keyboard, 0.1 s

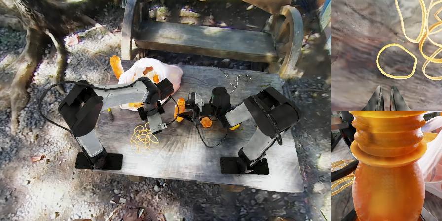R 58 786 404, -97 22 9, 10 2 99, 44. L -69 827 380, -2 100 -2, -92 -2 -40, 10. Camera 878, -1 89 46, 100 1 0

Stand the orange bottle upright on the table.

R> f1 x6 L> x1
